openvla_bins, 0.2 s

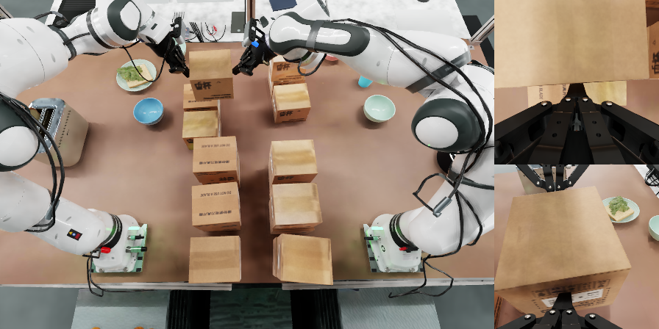R -42 -342 904, -71 25 66, 5 -91 40, 0. L -214 -330 896, 41 40 82, 3 89 -45, 1. Camera 1025, -1 -36 -93

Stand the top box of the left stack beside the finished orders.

143 134 120 127 130 126 0 143 132 121 128 128 128 0
